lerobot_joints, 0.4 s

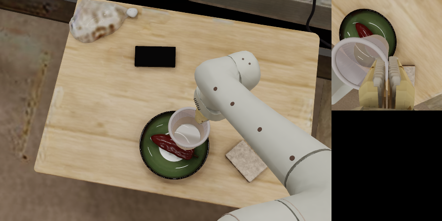R joints 3 29 28 95 -9 58 -192, 526 -88 172, -10 10 -99, 71 -69 -14, 12. Camera 237 -45 1233, 26 5 -96, 19 -98 0
{"j1.pos": 2.7, "j2.pos": 28.7, "j3.pos": 27.7, "j4.pos": 94.5, "j5.pos": -9.3, "j6.pos": 58.2, "j7.pos": -191.6, "grip.pos": 8}

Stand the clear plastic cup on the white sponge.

{"j1.pos": -7.9, "j2.pos": 31.3, "j3.pos": 23.3, "j4.pos": 91.1, "j5.pos": -7.7, "j6.pos": 59.7, "j7.pos": -206.5, "grip.pos": 5}
